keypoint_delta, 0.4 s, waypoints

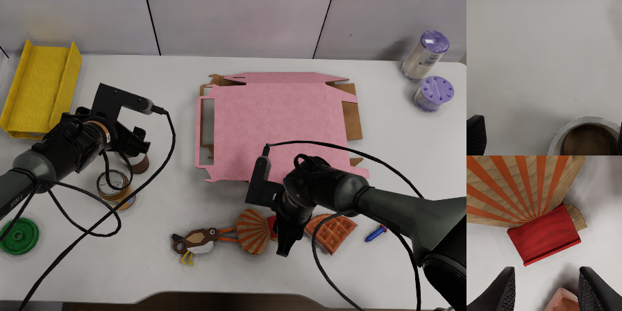R 116 802 207, -2 100 -4, 29 4 96, 38. L -224 729 382, 3 82 57, 94 18 -30, 81. Camera 863, 1 91 40, 100 -1 0

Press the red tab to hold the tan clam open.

R499486503471498521494501482 L501507476521483506557463546
